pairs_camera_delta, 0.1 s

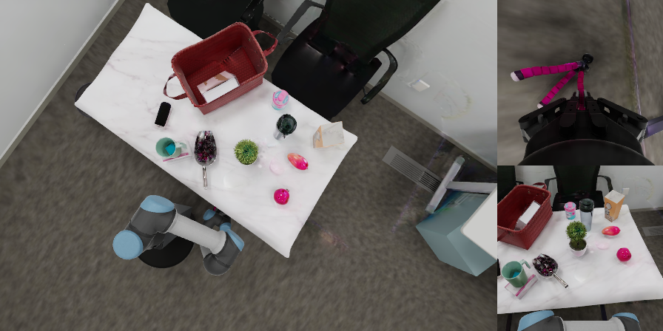R -173 294 1798, -7 -41 91, 58 -76 -30, 8. Camera 1154, 1 -4 -100

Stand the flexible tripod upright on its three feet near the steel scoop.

position x=+3 y=+4 z=-3 rotation rx=-0.2 ry=+0.1 rz=+0.1 grip=-8
